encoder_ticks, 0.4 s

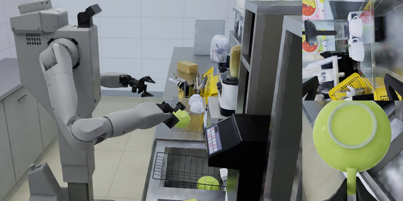R joints -34 -49 52 105 -78 -48 9, 546 -60 187, 19 76 -62, 67 -56 -48, 11. L joints -42 32 25 -123 -51 -25 6, 418 374 232, 89 -42 -14, -13 5 -99, 89. Torso joints -227. Base. Head 0 55. Camera 543 -1714 915, -6 94 -34, 100 6 0
1664,1487,2635,3237,1166,1505,2153,11,1573,2417,2329,653,1473,1759,2117,89,-227,0,0,2048,2048,2672

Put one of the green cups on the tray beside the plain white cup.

1528,1558,2760,3192,1260,1493,2227,0,1573,2417,2329,653,1473,1759,2117,90,-227,0,0,2048,2048,2672
